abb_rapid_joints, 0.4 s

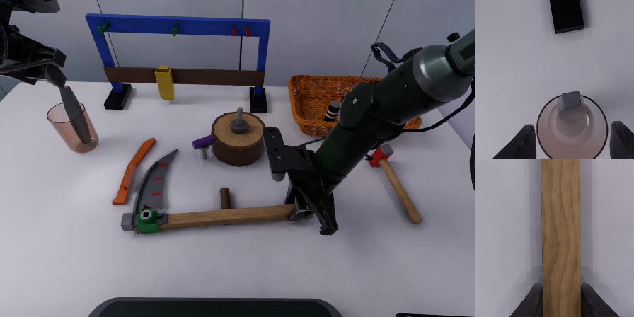R joints 25 108 -41 33 30 -100, 222 -133 21, -7 27 -96, 99 11 -4, 20. L joints 6 89 -59 -9 34 17, 385 313 179, 49 -6 -87, -12 -99 0, 46. Camera -19 -18 439, 65 -3 -76, 0 -100 3
T_ROB_R: MoveAbsJ [24.8,108.2,-41.4,32.7,29.6,-100.0], vmax, fine, tool0;
T_ROB_R: g_MoveTo 20.1;
T_ROB_L: MoveAbsJ [6.4,88.6,-58.7,-9.0,34.1,17.2], vmax, fine, tool0;
T_ROB_L: g_MoveTo 46.2;

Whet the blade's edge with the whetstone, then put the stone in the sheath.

T_ROB_R: g_MoveTo 0.0;
T_ROB_L: MoveAbsJ [3.3,93.7,-57.0,-0.9,25.7,5.4], vmax, fine, tool0;
T_ROB_L: g_MoveTo 35.7;
